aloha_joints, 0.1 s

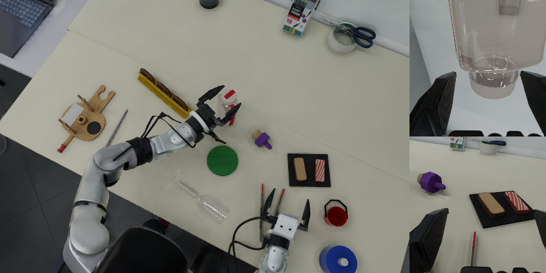R joints 4 -12 -7 -16 7 8 11, 319 -198 68, 99 10 -12, 12 -99 10, 82. L joints -70 37 -83 31 102 32 -16, 468 54 160, 92 -38 8, 38 93 0, 59. Camera 106 -58 940, 29 14 -95, 45 -89 0
[-1.219, 0.643, -1.450, 0.545, 1.772, 0.558, -0.284, 0.72, 0.078, -0.216, -0.126, -0.279, 0.128, 0.137, 0.199, 1.00]

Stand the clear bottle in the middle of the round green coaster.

[-1.215, 0.634, -1.451, 0.561, 1.767, 0.563, -0.282, 0.22, 0.078, -0.216, -0.126, -0.279, 0.128, 0.137, 0.199, 1.00]
